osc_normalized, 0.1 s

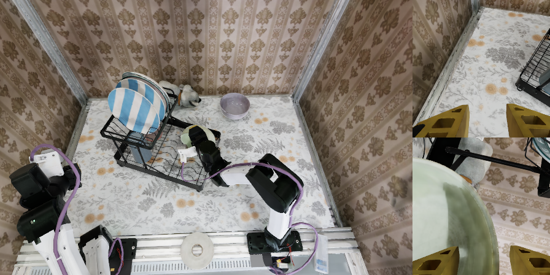R 408 -19 162, 94 32 -13, 6 24 97, 40. L 197 385 270, 80 25 -55, 30 -95 0, 30. Camera -136 -34 924, 56 -3 -83, -4 -100 1

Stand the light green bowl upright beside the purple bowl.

[-0.003, -0.001, -0.001, -0.002, 0.005, 0.004, 0.17, 0.000, 0.000, 0.000, 0.000, 0.000, 0.000, 0.39]
